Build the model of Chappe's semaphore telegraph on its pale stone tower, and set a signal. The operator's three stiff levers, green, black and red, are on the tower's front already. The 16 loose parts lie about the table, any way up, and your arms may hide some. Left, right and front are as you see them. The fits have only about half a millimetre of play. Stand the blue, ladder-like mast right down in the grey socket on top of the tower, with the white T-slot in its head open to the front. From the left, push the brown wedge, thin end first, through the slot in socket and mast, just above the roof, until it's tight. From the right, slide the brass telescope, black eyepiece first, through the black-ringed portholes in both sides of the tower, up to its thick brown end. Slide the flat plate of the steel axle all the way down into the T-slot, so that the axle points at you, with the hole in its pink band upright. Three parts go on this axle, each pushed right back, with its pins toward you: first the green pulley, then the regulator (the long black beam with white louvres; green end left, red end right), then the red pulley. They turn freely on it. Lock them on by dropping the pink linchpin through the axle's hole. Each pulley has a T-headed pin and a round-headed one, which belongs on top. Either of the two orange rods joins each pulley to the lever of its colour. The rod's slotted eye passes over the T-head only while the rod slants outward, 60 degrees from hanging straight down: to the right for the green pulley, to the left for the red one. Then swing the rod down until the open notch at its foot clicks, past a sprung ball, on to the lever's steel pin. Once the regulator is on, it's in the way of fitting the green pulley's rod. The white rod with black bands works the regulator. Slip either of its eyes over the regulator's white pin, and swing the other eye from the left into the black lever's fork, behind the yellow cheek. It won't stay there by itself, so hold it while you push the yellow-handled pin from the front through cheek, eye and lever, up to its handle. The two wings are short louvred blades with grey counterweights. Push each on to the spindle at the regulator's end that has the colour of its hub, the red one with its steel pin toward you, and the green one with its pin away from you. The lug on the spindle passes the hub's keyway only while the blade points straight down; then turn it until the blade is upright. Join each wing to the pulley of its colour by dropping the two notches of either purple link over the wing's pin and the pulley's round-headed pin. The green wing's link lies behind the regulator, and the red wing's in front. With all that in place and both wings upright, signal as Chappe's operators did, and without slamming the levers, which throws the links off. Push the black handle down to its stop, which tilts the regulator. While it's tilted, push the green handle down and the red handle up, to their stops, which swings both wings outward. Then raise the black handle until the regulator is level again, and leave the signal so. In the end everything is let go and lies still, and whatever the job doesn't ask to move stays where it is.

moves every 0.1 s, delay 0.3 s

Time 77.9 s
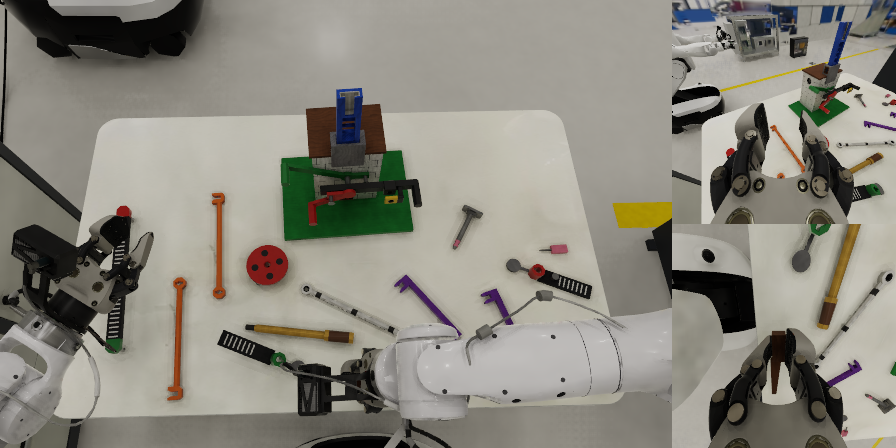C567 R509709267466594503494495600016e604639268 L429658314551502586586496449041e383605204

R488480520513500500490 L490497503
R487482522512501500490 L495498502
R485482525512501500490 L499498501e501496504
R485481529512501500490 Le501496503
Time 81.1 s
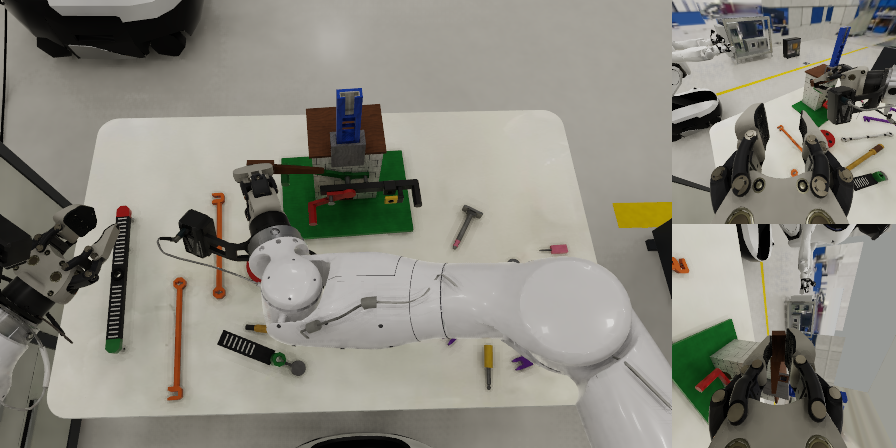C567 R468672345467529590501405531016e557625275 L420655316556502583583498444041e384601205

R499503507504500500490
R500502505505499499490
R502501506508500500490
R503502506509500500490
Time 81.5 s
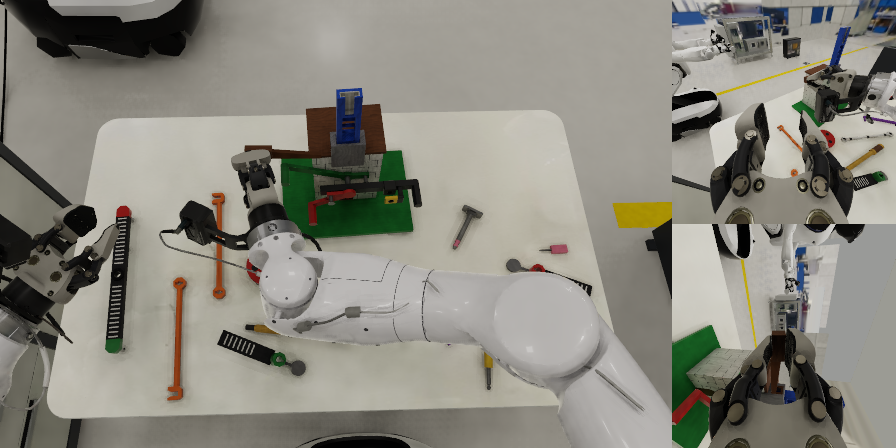C567 R466673350468517593501402518016e553630272 L420655316556502583583498444041e384601205

R501503505507499499490
R503502504507499499490
R504501502507500499490e501513496
R503503500504500499490e502511497
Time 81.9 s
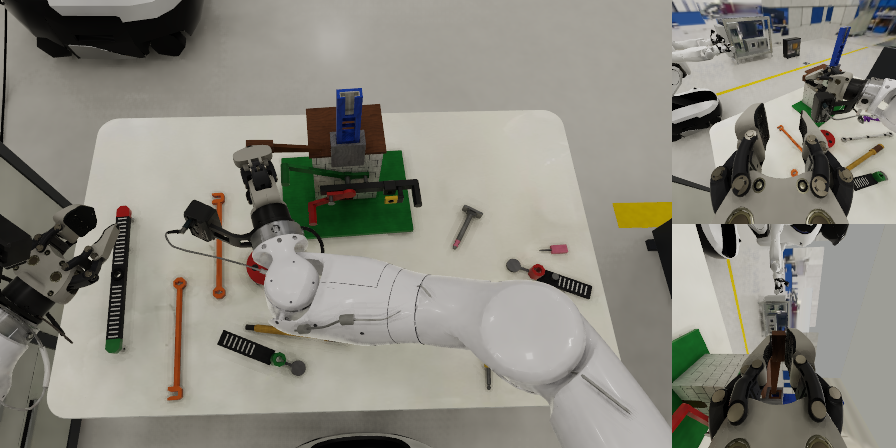C567 R467672353467507594502400508016e551633271 L420655316556502583583498444041e384601205

R503504501
hold
hold
hold
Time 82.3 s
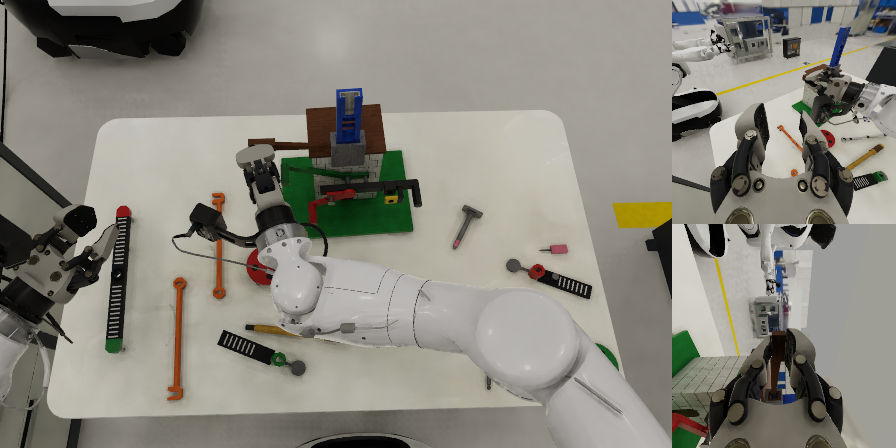C567 R468673354466500594501400501016e551636270 L420655316556502583583498444041e384601205

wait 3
R504499500
R508499500500500499490
R509499501
R507499500
R506500500
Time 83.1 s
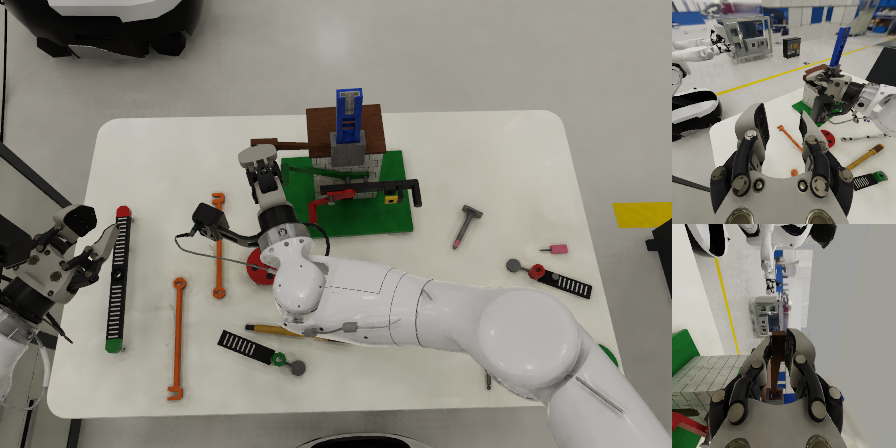C567 R469673354467500594501400501016e552636270 L420655316556502583583498444041e384601205

R507499500
R508499500
R507499500e509504501
R503499500e506505500
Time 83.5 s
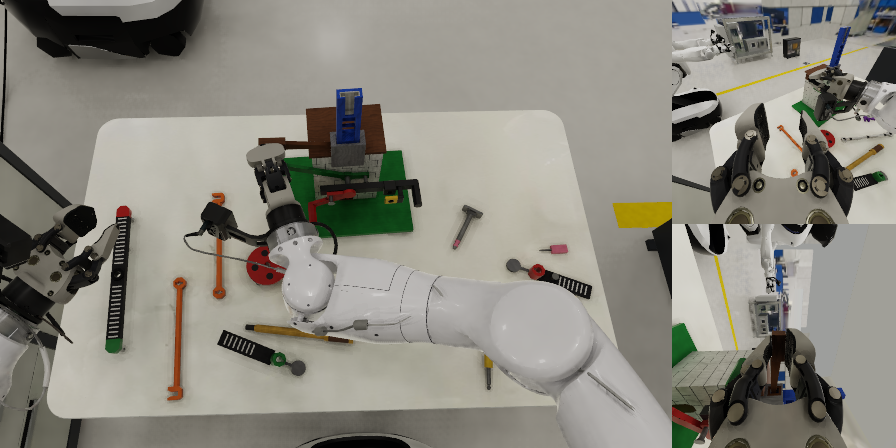C567 R472673354467501594500400501016e555636272 L420655316556502583583498444041e384601205

R502501500
hold
hold
hold
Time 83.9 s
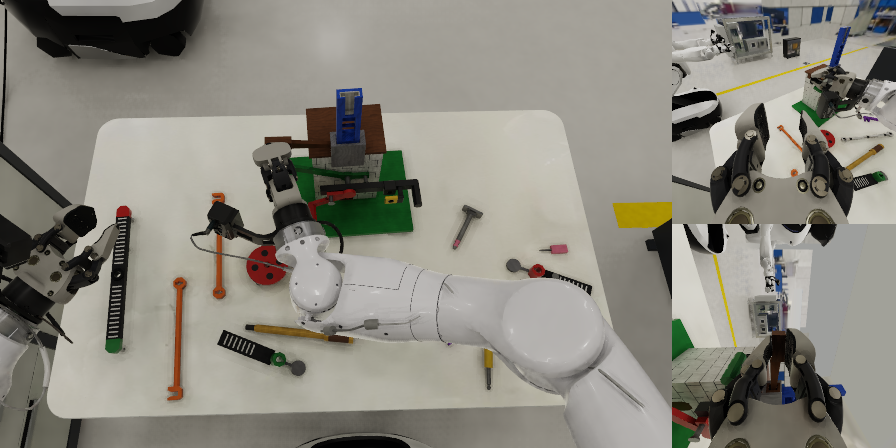C567 R474673354467500594500400500016e558636272 L420655316556502583583498444041e384601205

R506502500500500499506
R512502500
R514502501500500498500
R512501501
R511501500500500498500
R511501501
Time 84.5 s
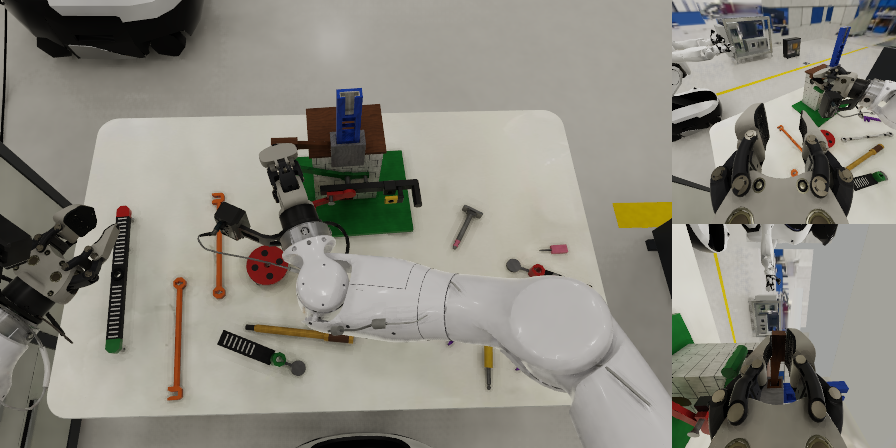C567 R477674355467501594499400500016e560636273 L420655316556502583583498444041e384601205

R510501501500500498500
R509500501
R508500501
R508500501
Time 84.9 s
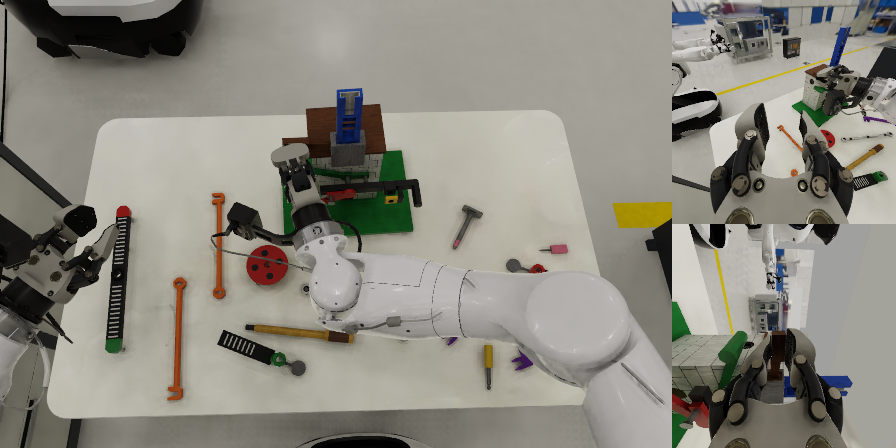C567 R482674355466502594497400501016e564635274 L420655316556502583583498444041e384601205

R509500502
R508500502
R508500502
R509500502
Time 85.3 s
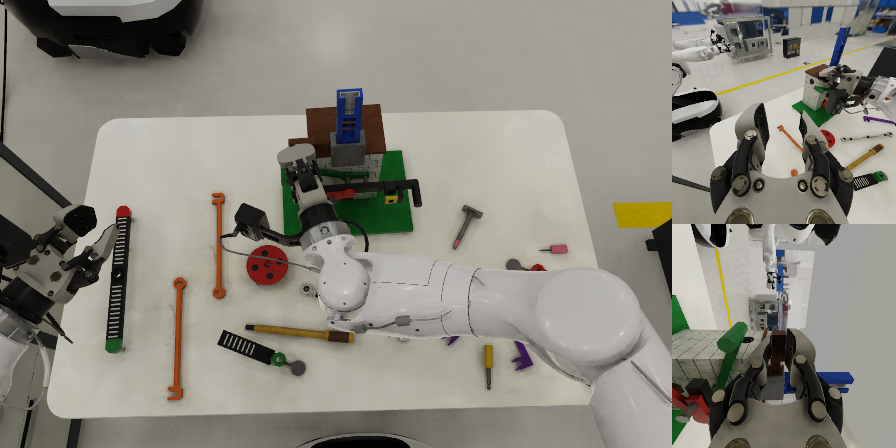C567 R484674355466502594496400501016e567634275 L420655316556502583583498444041e384601205

R509500503
R508500503500502499500
R509500504
R510501505500503500500e504504499
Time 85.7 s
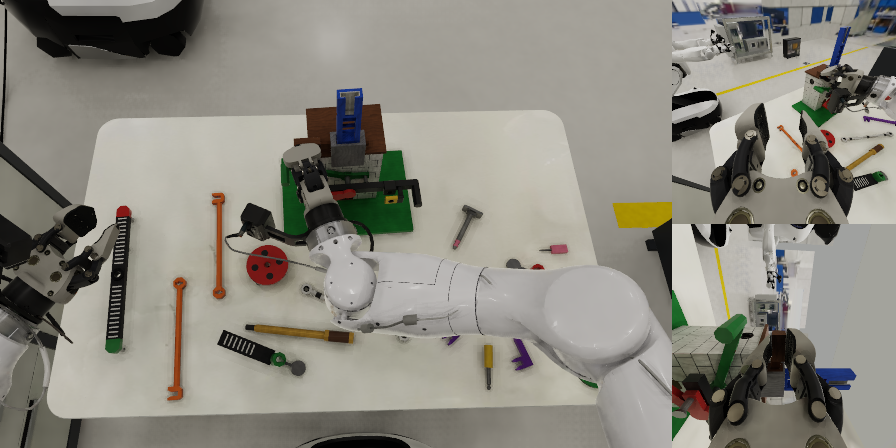C567 R486675355466502594496400501016e569634275 L420655316556502583583498444041e384601205

R511501506500503500500e504504499
R513501507500504500500
R513501507500504499500
R512501507500503499500
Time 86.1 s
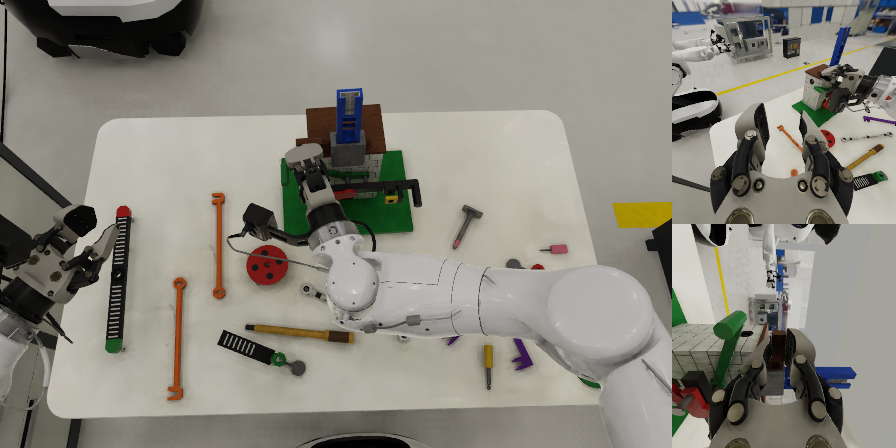C567 R487675355466502594496400500016e570634275 L420655316556502583583498444041e384601205

R512501507500503500500
R512501507500503500500
R512501507500504500500
R512501507500504500500
R512501507500504500500
R512501507500503499500
R512501507500503499500
R512501507500504499500
R512501507500504500500
R512501507500503500500
R512501507500503500500
R508500504
R504500503500502499500
R502500501
R502500501
R504500503
R506500504
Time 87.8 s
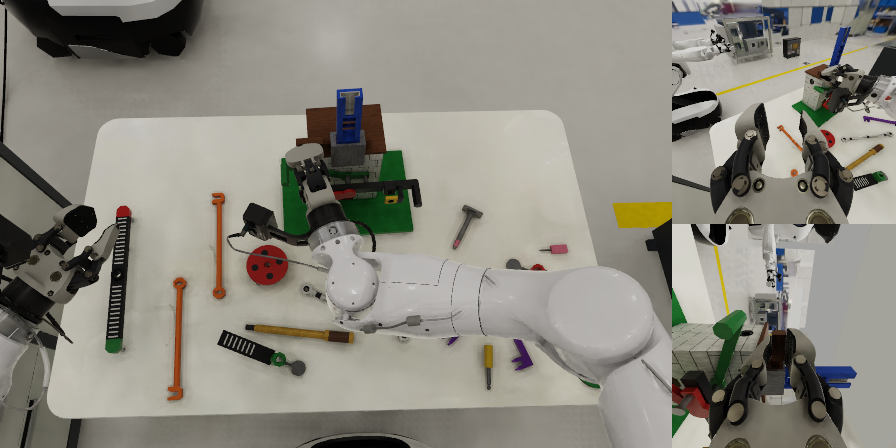C567 R487675355467502594496400501016e570635275 L420655316556502583583498444041e384601205

R508501504
R509501505500502500500
R511501506500503500500
R512501507500504500500
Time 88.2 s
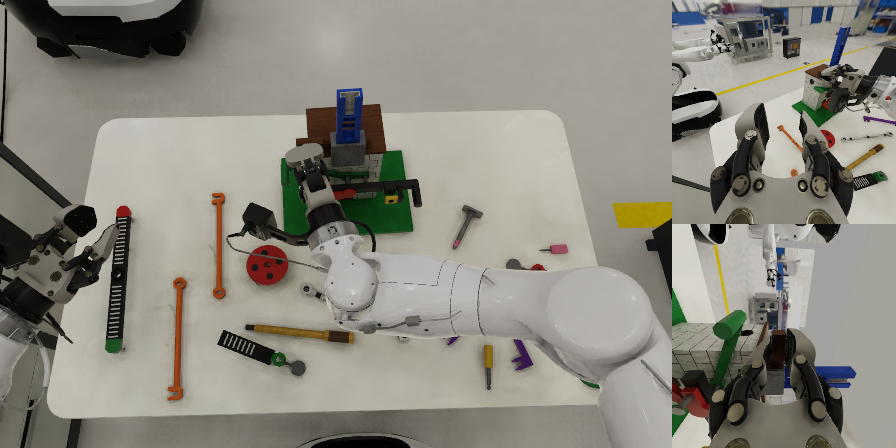C567 R487675355467502594496400501016e570635275 L420655316556502583583498444041e384601205

R512501506500504500500
R512501506500504500500
R512501506500504499500
R512501506500504499500
R512501506500503500500
R512501506500503500500
R511501506500503500500
R511501507500503499500
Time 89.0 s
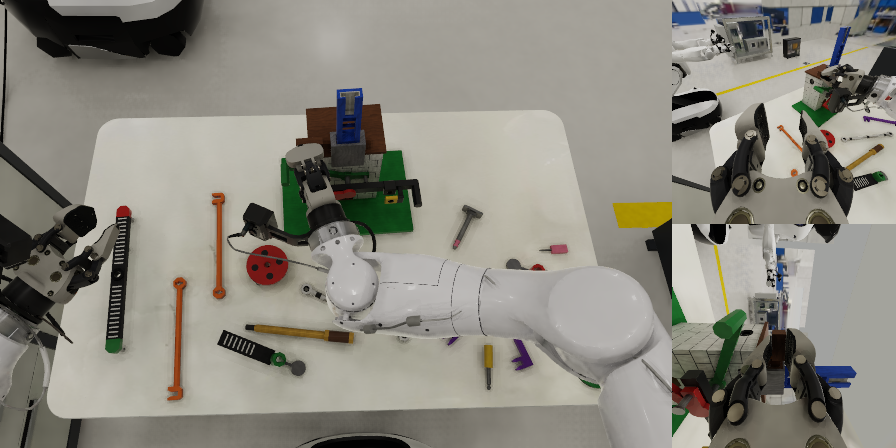C567 R487675355467502594496400500016e570635275 L420655316556502583583498444041e384601205

R511501507500504499500
R511501507500504500500
R511501506500503500500
R511501506500503500500
R511501506500503499500
R505500503500501500490
R499500499500500500490
R499500499500500500514
R500500500500500500507
hold
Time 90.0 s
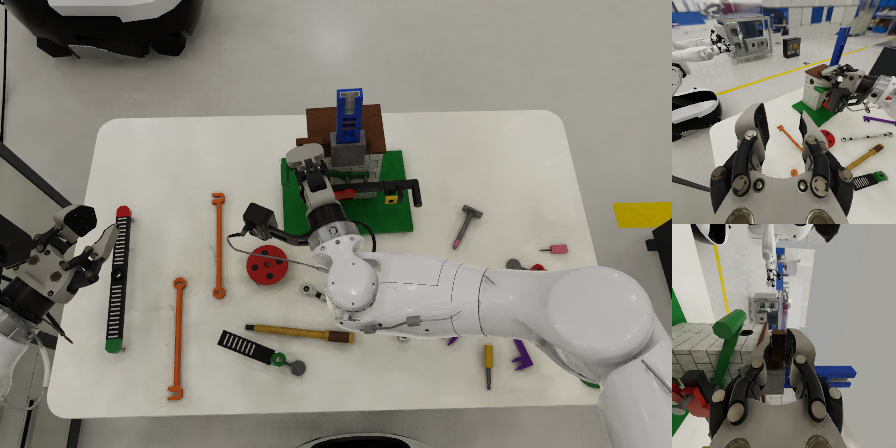C567 R487675355467502594496400500016e570635275 L420655316556502583583498444041e384601205

hold
hold
hold
hold
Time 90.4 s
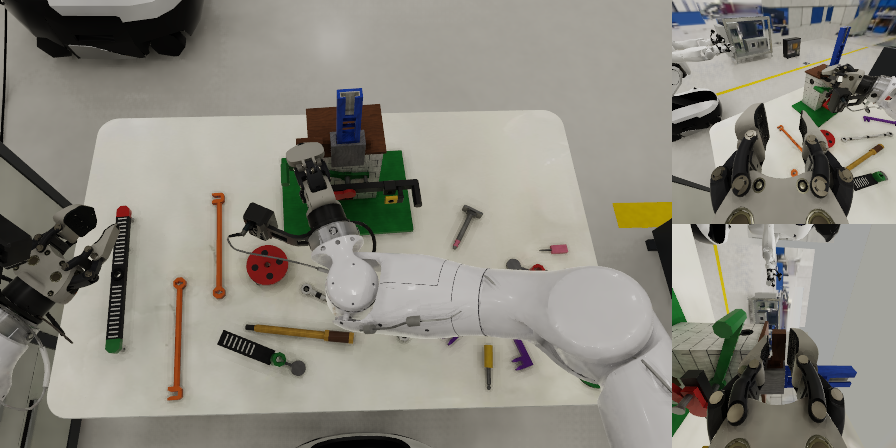C567 R487675355467502594496400500023e570635275 L420655316556502583583498444041e384601205

R501499493
R504499487
R506500479
R508500473
R506501475493500501500
R505502479487500501500
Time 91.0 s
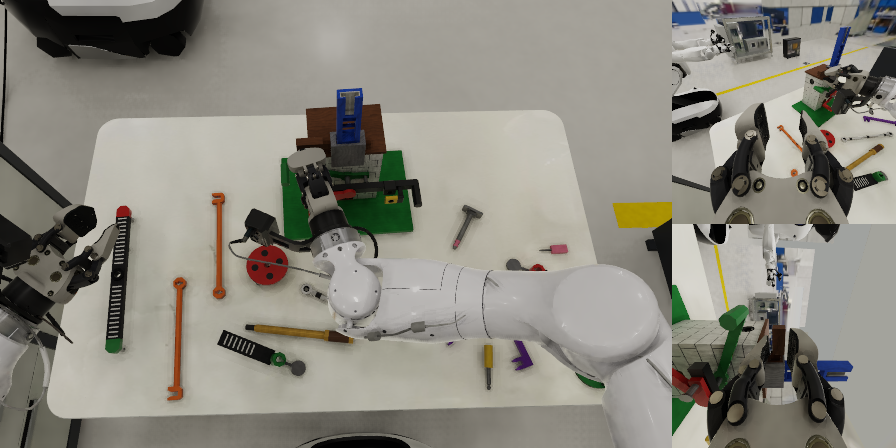C567 R489674351467502594496400500023e572634275 L420655316556502583583498444041e384601205

R506502480484501502514
R506505476482501502514e521499499
R506508473481501502510e521502497
R507511471480502503500
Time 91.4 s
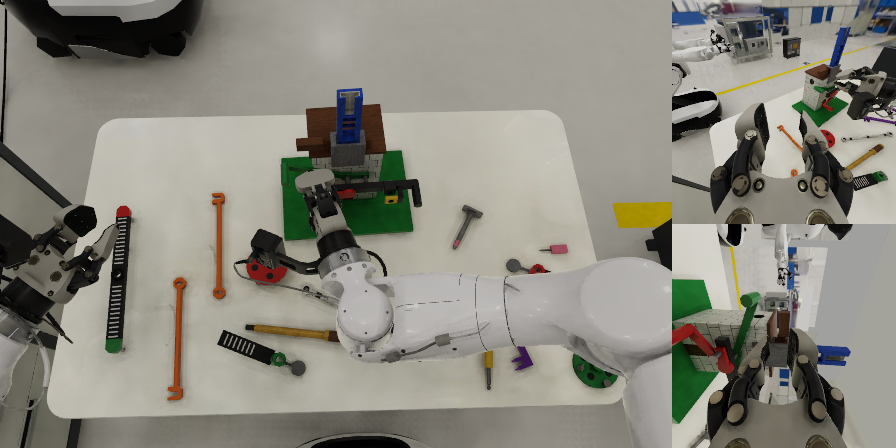C567 R492676342468514594496401513025e578631276 L420655316556502583583498444041e384601205

R506514468480501503500
R506515467481501503500
R507516467481501502500
R507517467482501502500
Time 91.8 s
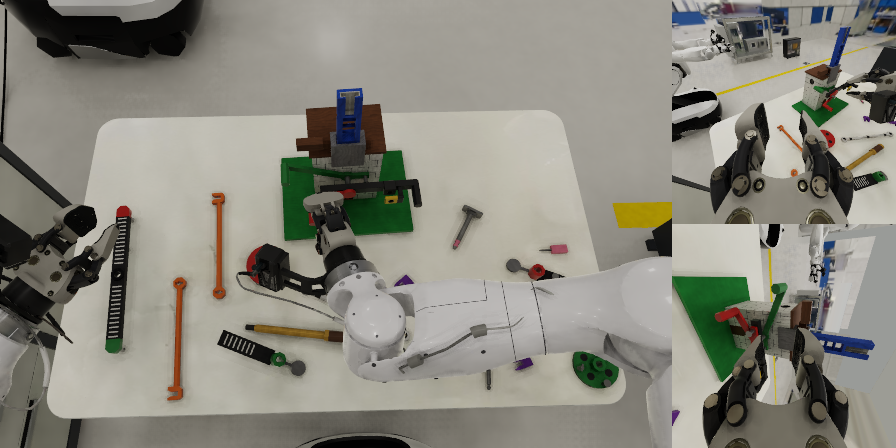C567 R495680331469539587499408540037e585630276 L420655316556502583583498444041e384601205

R505510480489501502500
R505512479488501501500
R506516473484501501500
R504512479489500501500
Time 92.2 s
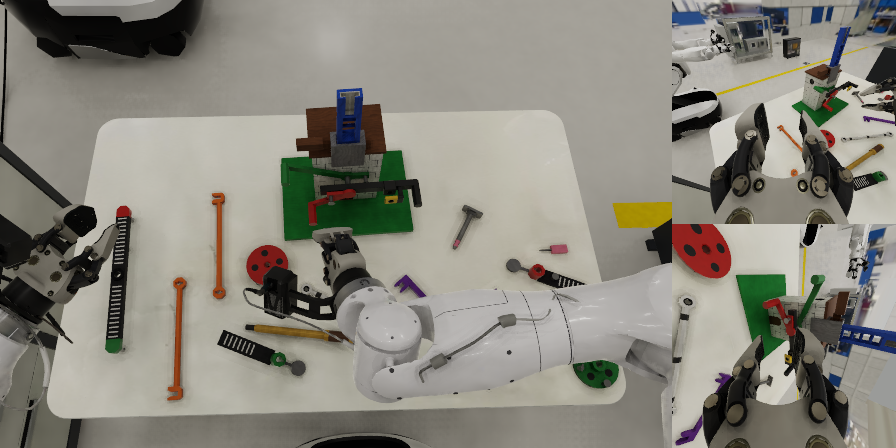C567 R498686318469559575501421562037e591631275 L420655316556502583583498444041e384601205

R505513479488501501500
R506518472483501502500
R504513480489501502500
R503513482489501501500
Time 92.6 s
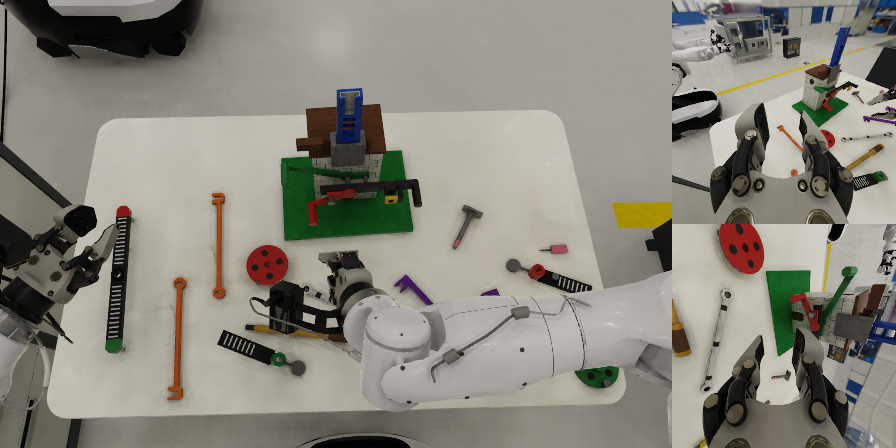C567 R500691309469571563503434575037e594633273 L420655316556502583583498444041e384601205

R504518474483501502500
R505521473481501502500
R505520477482501502500e507505496
R503512487489501501500
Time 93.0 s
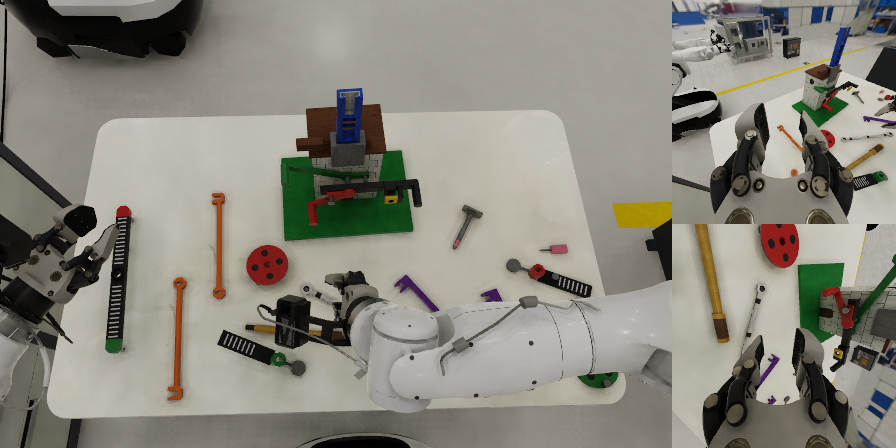C567 R502698300469582548505451587037e596636272 L420655316556502583583498444041e384601205

R503511492490501501500
R502513490488501501500
R503512492489502501500
R501507495493501501500
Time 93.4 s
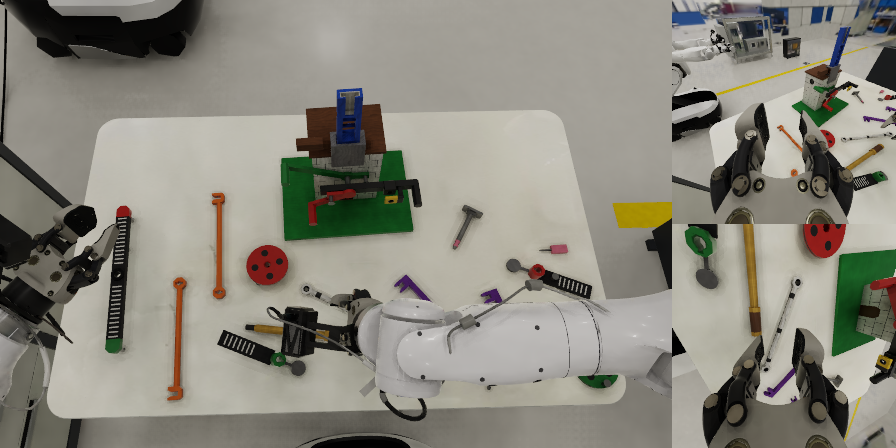C567 R504704291468590529506471595037e599638270 L420655316556502583583498444041e384601205

R501507497494500501500
R501508497493500501500
R501508498492501500500
R500507498493501500500
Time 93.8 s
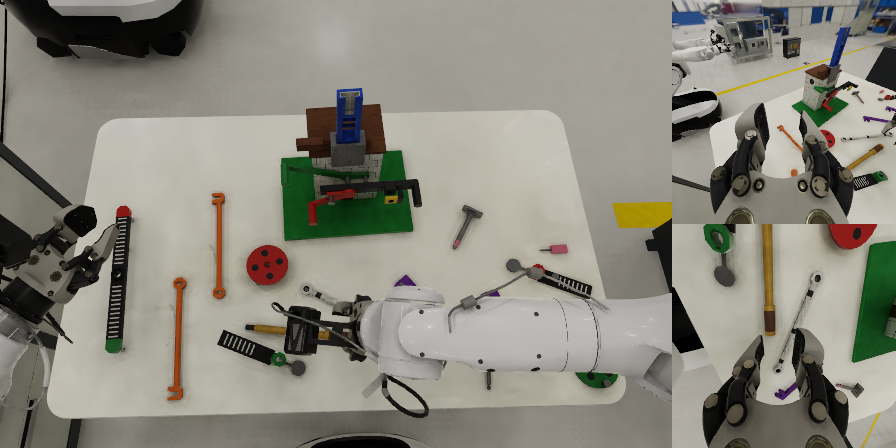C567 R505708288467593517507484598037e600640269 L420655316556502583583498444041e384601205

R500505499495501501500
R500506499495501501500
R500507499494501500500
R499504499496500500500
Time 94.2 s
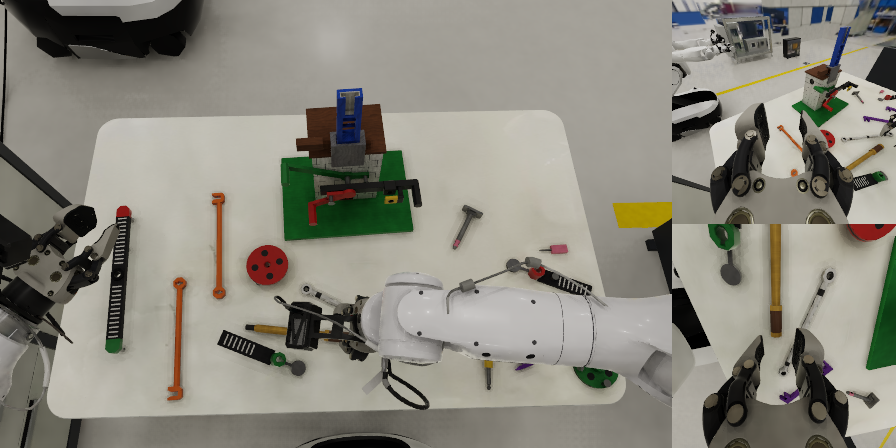C567 R505711287467594508508494600037e599641269 L420655316556502583583498444041e384601205

hold
hold
hold
hold
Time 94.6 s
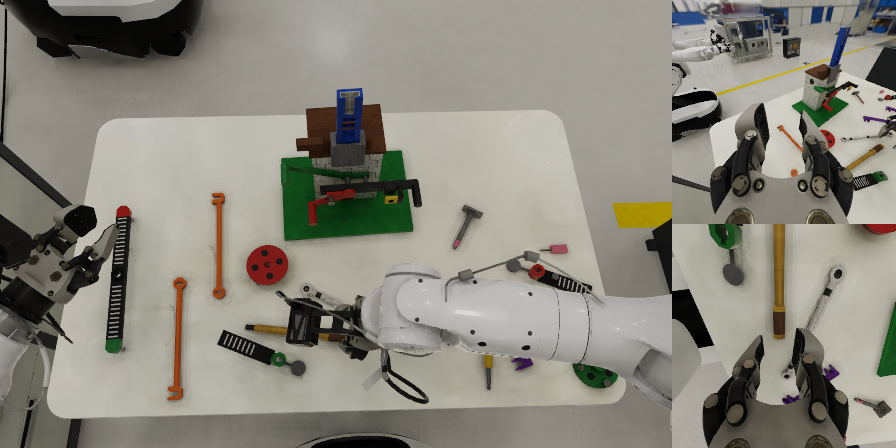C567 R505712287467594503508500600037e599642269 L420655316556502583583498444041e384601205

R499509500
R498517501
R499523500
R498524499
R499520499
R499515499
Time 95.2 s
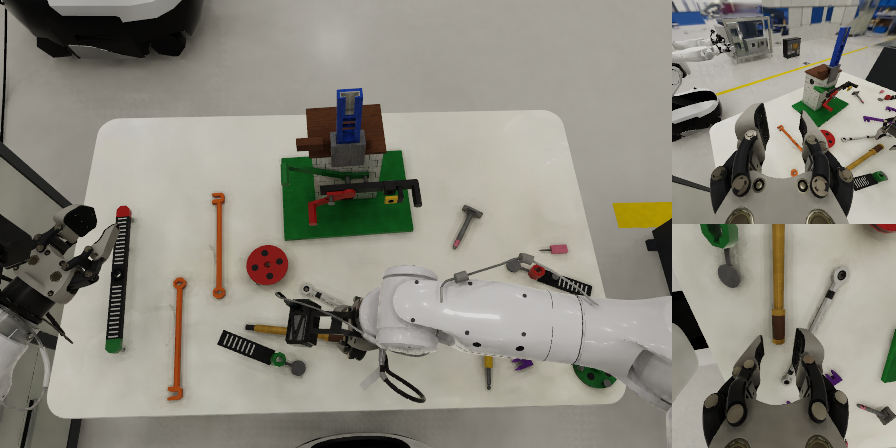C567 R504716287466594503508500600037e598644268 L420655316556502583583498444041e384601205

R500507500500500500463
R500503500500500500463
R500501500500500500476
R500501500500500500482
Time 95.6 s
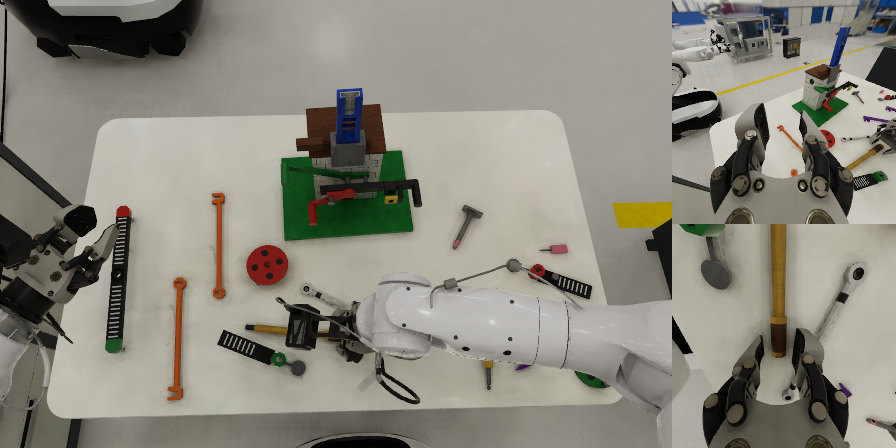C567 R503723287466594503509500600031e596646268 L420655316556502583583498444041e384601205

R501500500500500500482
R501500500500500500482
R500494500
R500487500
R500478501
R499472502
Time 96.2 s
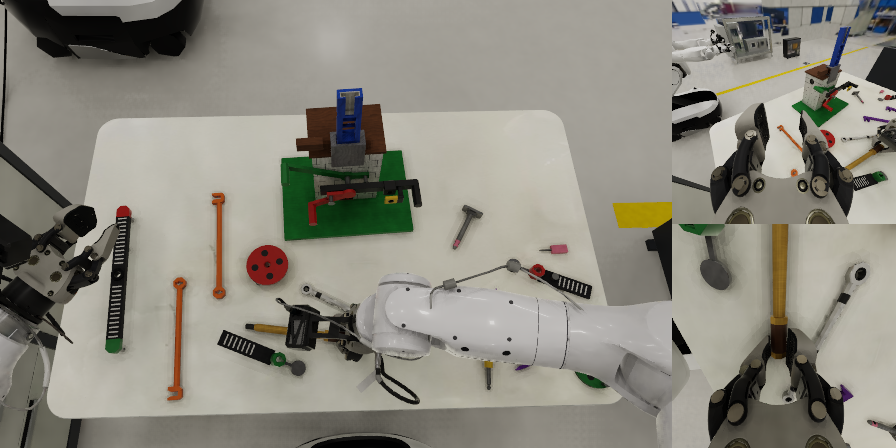C567 R504723287466594502508500600019e596646268 L420655316556502583583498444041e384601205

R499476502
R499482502
R500490501e501501499
R499495501e500503499
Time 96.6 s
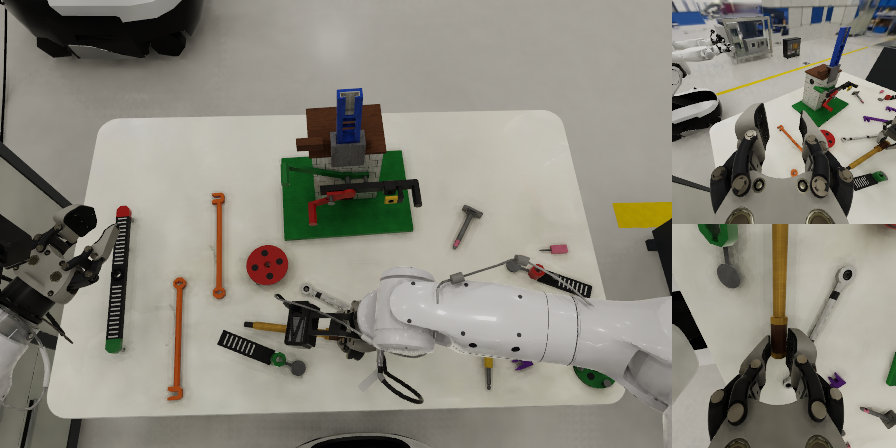C567 R504716287467594502508501600019e597644268 L420655316556502583583498444041e384601205

hold
hold
hold
hold
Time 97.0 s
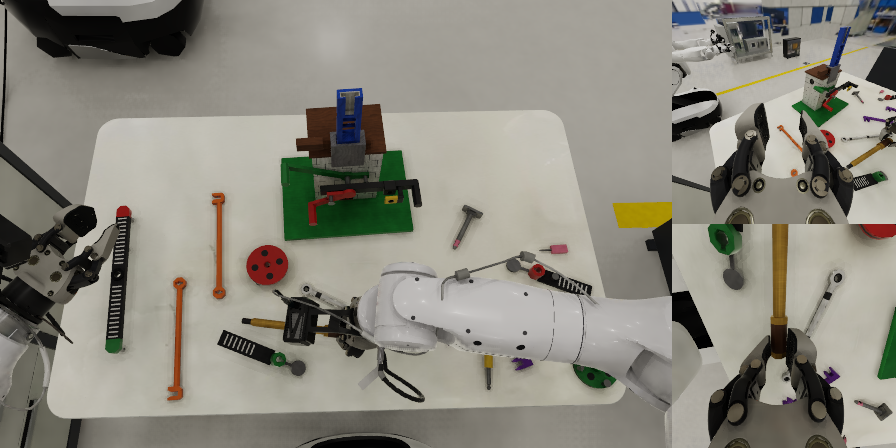C567 R504713287466594502509500600019e598643268 L420655316556502583583498444041e384601205

R502490501
R504481502
R509472507509499500490
R513468511516497500490
R521469514518496500490
R526470518519496499490
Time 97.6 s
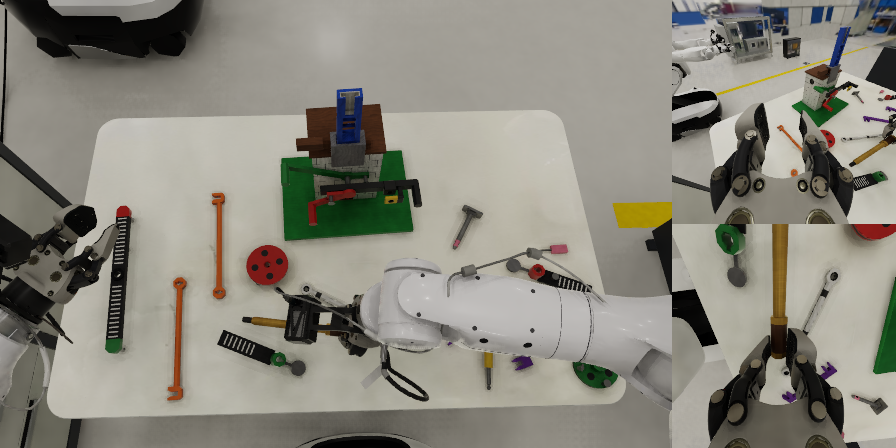C567 R505708288467594504508498600019e600642268 L420655316556502583583498444041e384601205

R528476520517497499490
R526480519514497500490
R525484518512498500490
R524485520512498500490
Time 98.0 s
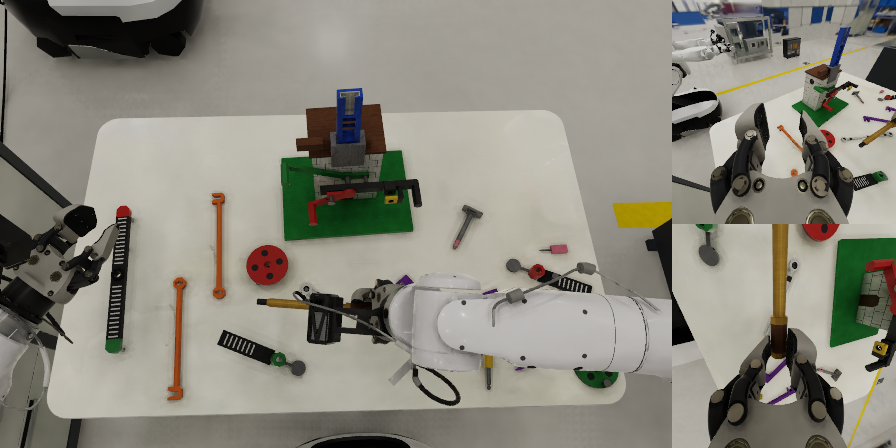C567 R514696295466590526503473596019e610635266 L420655316556502583583498444041e384601205

R525487521512498500490
R528488523512499499490
R518493514507499499490
R517494515507499500490
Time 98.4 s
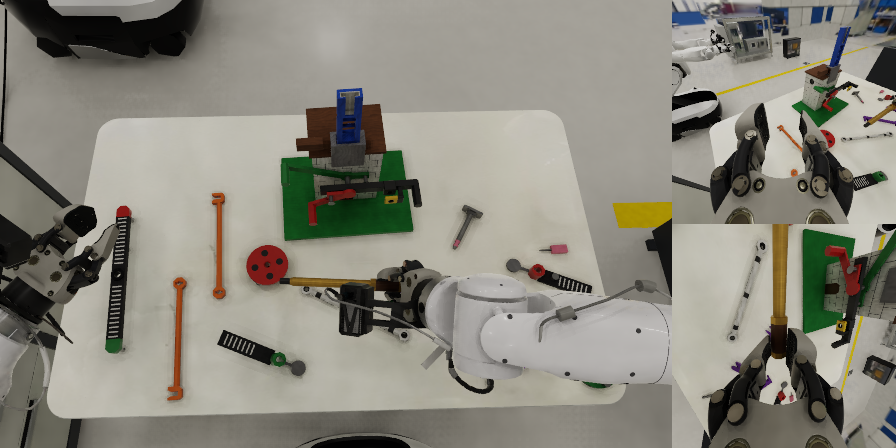C567 R524690303464584541500456590019e619631261 L420655316556502583583498444041e384601205

R521493521510498500490
R528492525511499499490
R518495516506499500490
R518497518506499500490
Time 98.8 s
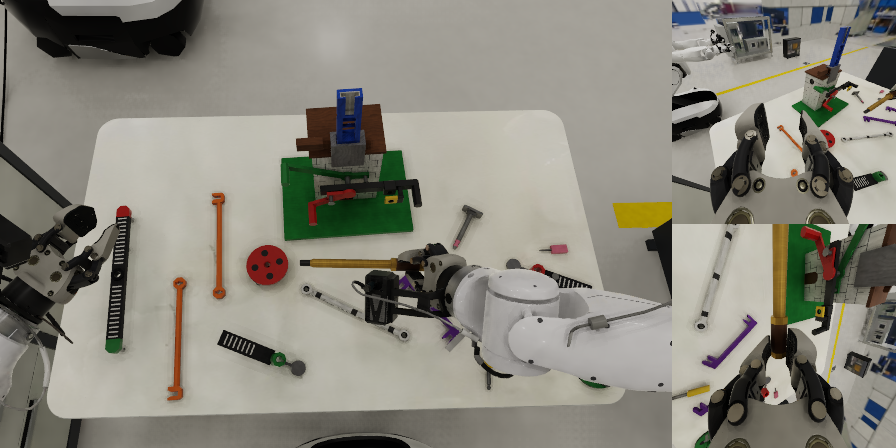C567 R532687311463578551498444583019e626628256 L420655316556502583583498444041e384601205

R522496523509499500490
R529496528510500499490
R519499517506500499490
R518500517506499500490e506504490
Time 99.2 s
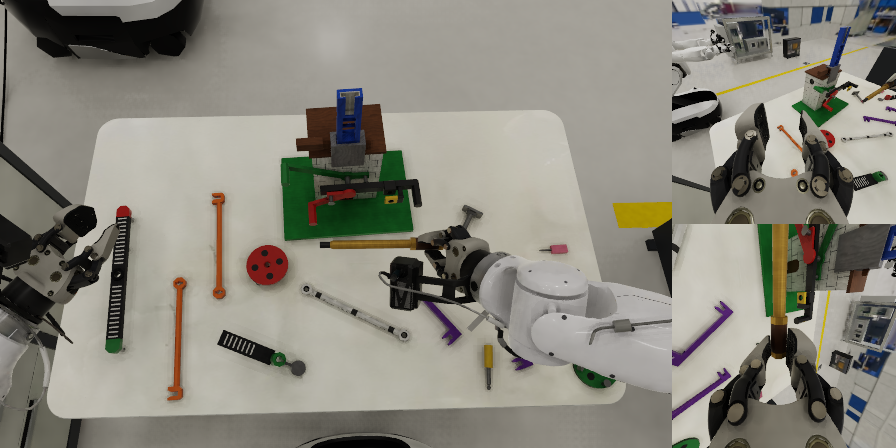C567 R539685319461571559496435576019e631627250 L420655316556502583583498444041e384601205

R520499523509498500490e506505489
R529500530510500499490
R518500519506500500490
R518501519506500500490
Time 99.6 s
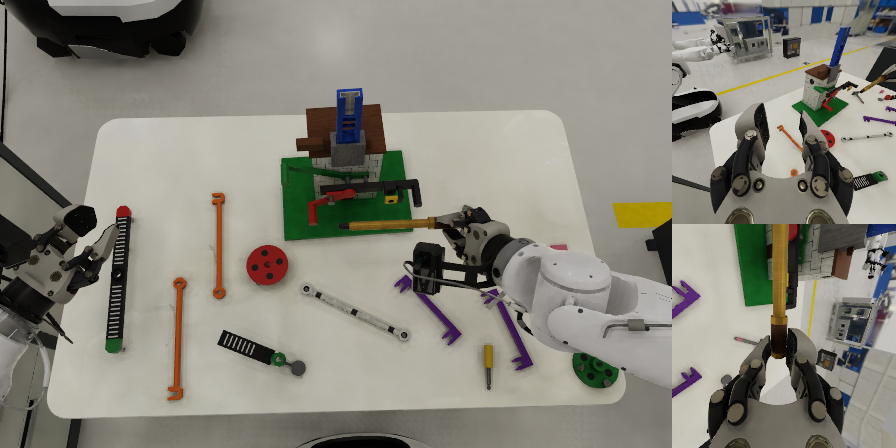C567 R547684328460564566494426567019e634627246 L420655316556502583583498444041e384601205

R519501524509498500490
R527503529510499499490
R518503519506500499490
R516503520
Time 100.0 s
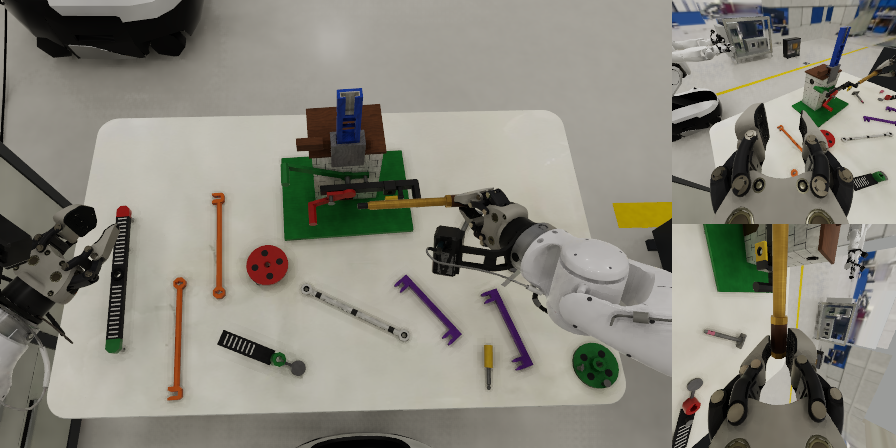C567 R554683337459555572493419558019e636627244 L420655316556502583583498444041e384601205

R517503526501500501490
R523502532502501500490
R515499522
R512500522
